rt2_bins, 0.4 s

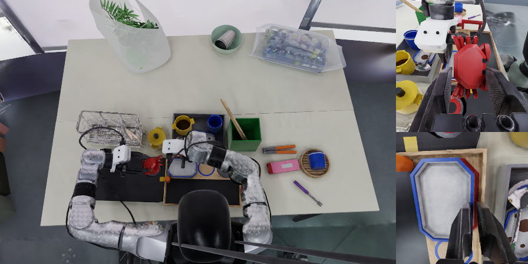R 291 57 60, 0 25 -97, 100 -7 -2, 6. L 242 173 168, 1 -92 -39, -100 -2 4, 38. Camera -26 20 1103, 37 -1 -93, -3 -100 0

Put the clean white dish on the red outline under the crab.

0 128 128 127 127 128 128 199 128 128 128 128 128 128 255
